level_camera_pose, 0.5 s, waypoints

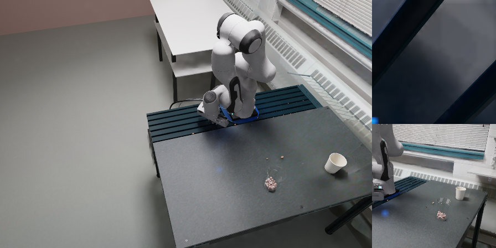R 172 1134 1024, 16 95 25, -82 -1 57, 30. Camera 1151, 0 75 66, 100 0 0
R543783506516595525418499557030

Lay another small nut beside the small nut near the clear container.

R543784506516596525418499557005
